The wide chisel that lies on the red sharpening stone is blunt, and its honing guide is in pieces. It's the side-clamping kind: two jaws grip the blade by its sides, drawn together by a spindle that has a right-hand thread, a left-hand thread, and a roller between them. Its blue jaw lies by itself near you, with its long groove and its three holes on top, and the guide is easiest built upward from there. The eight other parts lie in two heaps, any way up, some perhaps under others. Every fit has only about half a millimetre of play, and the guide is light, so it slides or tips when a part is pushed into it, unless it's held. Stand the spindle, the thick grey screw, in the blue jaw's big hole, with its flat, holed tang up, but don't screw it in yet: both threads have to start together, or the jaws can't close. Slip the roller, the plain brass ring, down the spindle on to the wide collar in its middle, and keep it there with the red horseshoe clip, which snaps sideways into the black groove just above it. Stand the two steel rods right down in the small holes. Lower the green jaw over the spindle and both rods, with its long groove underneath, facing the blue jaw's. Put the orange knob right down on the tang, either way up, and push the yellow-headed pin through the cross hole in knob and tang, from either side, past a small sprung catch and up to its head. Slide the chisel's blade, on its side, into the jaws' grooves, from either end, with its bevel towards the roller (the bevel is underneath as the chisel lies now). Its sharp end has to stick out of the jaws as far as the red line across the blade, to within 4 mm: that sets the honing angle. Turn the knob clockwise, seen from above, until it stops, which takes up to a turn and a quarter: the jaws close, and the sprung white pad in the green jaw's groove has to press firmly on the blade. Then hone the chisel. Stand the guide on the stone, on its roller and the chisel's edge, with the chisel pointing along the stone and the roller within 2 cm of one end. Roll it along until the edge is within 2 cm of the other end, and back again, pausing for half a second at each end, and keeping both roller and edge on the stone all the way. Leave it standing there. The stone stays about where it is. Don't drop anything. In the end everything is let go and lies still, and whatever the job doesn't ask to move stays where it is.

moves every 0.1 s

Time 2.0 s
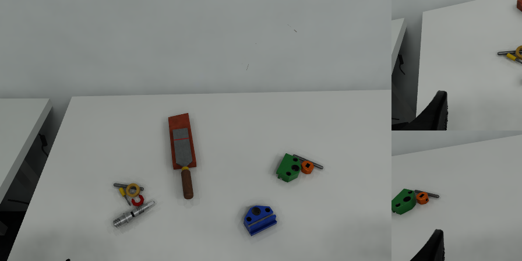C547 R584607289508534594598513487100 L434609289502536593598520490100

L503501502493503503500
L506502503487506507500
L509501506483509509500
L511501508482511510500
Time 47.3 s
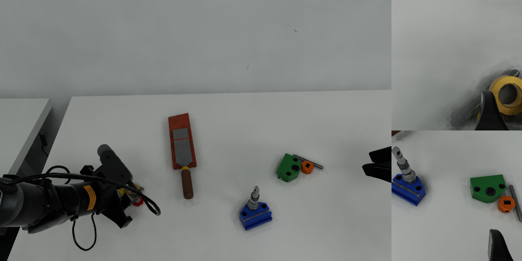C547 R568607324441565549564500577027 L457640335537575555565522427038

L504499506
L504502507
L504504507
L504504506
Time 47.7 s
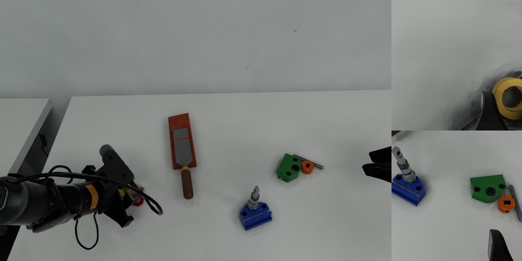C547 R568607324441565549564500577027 L458642336536576555564522427038

L504501506
L504498505
L505496504
L505496504
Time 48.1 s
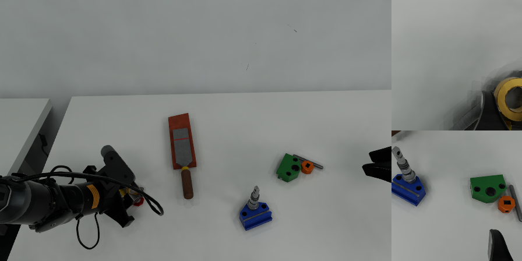C547 R568607324441565549564500577027 L457643336536576555564523427038

L505496503
L504496503
L504497503
L502498502
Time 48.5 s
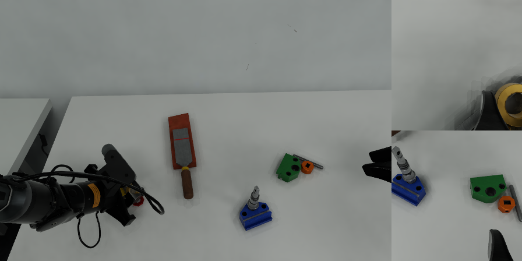C547 R568607324441565549564500577027 L458642337537575555564523427038

L501499501
hold
L500500500500501500461
L500500500500501500461
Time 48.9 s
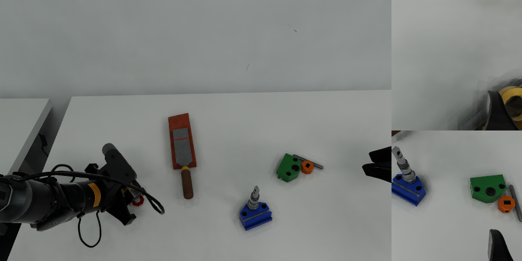C547 R568607324441565549564500577027 L459642337537574555564523426029

L500500500500501500471
L500500500500501500471
L500500500500501500471
hold
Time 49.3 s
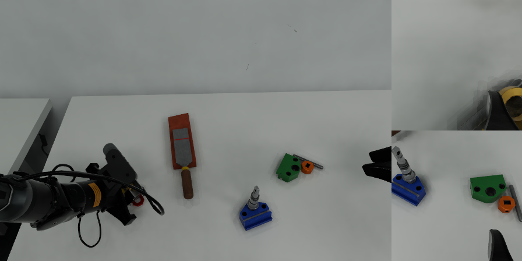C547 R568607324441565549564500577027 L459642337538574555563523426029

hold
hold
hold
hold
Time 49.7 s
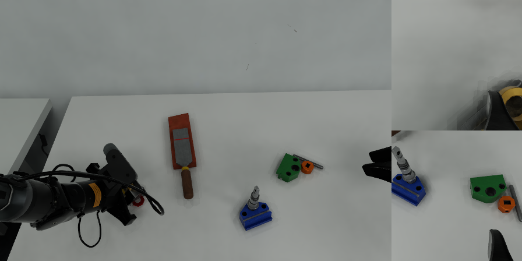C547 R568607324441565549564500577027 L459642337538574555563523425029

L502485499499499501490
L505471497
L517469493499496502490
L528474489499494503490
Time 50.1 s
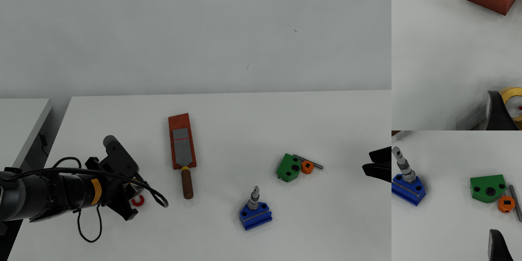C547 R568607324441565549564500577027 L463635336537575554564522426029

L535480487498491503490
L523487491498492502490
L522488491498490501490
L526486490498490500490
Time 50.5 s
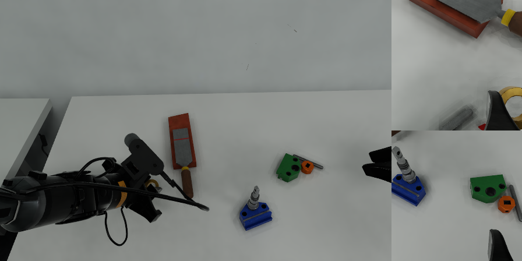C547 R568607324441565549564500577027 L472631332531578555568523430029

L533483487498489501490
L523486491498491500490
L523487491497490499490
L526487489496488499490
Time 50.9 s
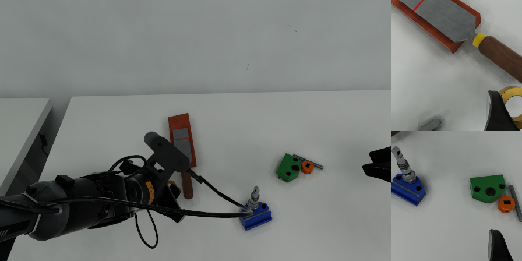C547 R568607324441565549564500577027 L482627329526579556574521436029

L534484485495487499490
L523488489496490499490
L522490488494489498490
L526491486492487498490
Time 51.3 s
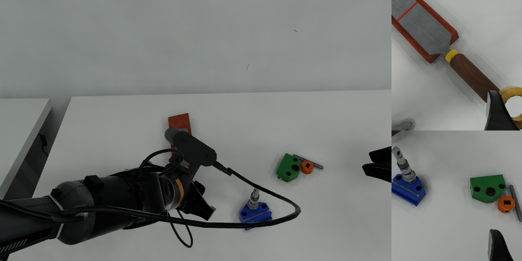C547 R568607324441565549564500577027 L492623326522580555581517443029

L531490484491485498490
L534489482490484497490
L530490483490485497490
L525492484491486497490
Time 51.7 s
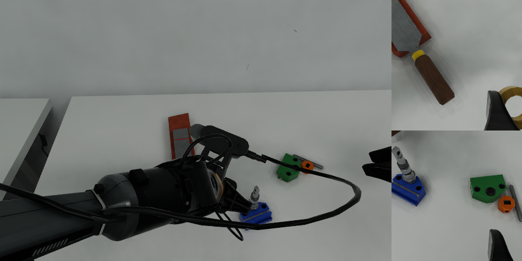C547 R568607324441565549564500577027 L504619322517584551589509456029

L516495487493490499490
L512496489493491499490
L510497490494492500490
L511497490494493499490
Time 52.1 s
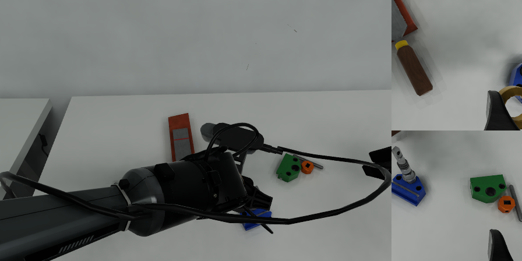C547 R568607324441565549564500577027 L509617320514586548593505464029

L509497490495494499490
L508498492495495500490
L506498492495495500490
L506498492496495500490
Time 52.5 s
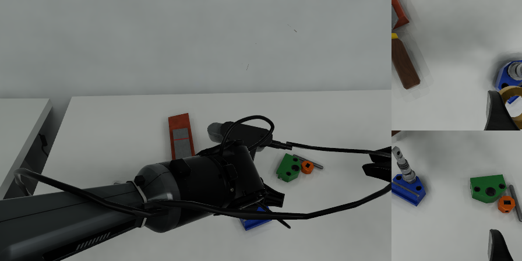C547 R568607324441565549564500577027 L512616319513588546595502469029

L506498492496496500490
L505498492496496500490
L502499494497498501490
L500500494498498501490
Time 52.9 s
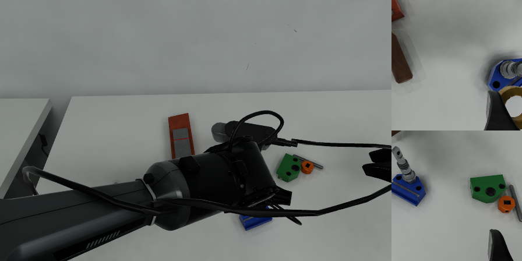C547 R568607324441565549564500577027 L514615318513589544596500472029

L499500495
L499500495
L499500496
L499500496
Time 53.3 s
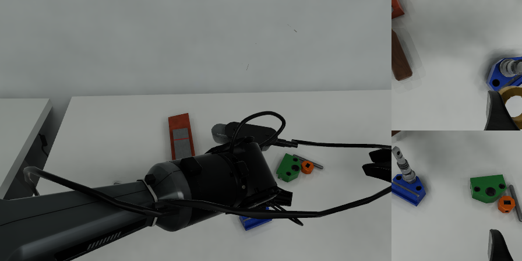C547 R568607324441565549564500577027 L514616317512589544596501473029

L499500497
L499500498
hold
hold
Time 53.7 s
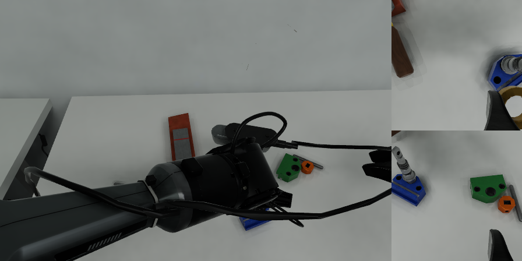C547 R568607324441565549564500577027 L514616317511589543596501473029

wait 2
L503500502
L505500504
L505500504
L505501504
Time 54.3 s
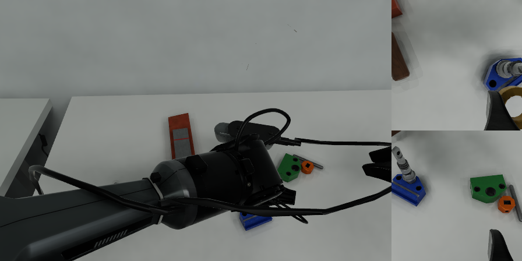C547 R568607324441565549564500577027 L515615318512589544596500473029

L505502504500501501490
L504502504
L505502505
L505502505
